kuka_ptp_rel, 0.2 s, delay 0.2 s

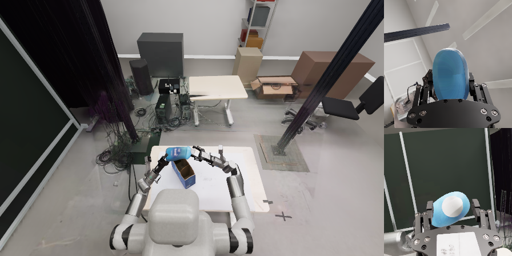R joints 23 23 -14 -88 54 10 62, 459 -49 427, 16 89 42, 99 -13 -10, 62. L joints 1 20 9 -97 -112 39 -31, 458 119 368, 56 -61 56, -38 41 83, 51. Camera -107 -44 1249, 68 1 -73, 3 -100 1

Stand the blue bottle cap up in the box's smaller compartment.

R: PTP_REL {A1 0.14, A2 0.21, A3 -0.29, A4 0.24, A5 0.16, A6 -0.61, A7 0.18}
R: GRIP(0.0)
L: GRIP(10.3)
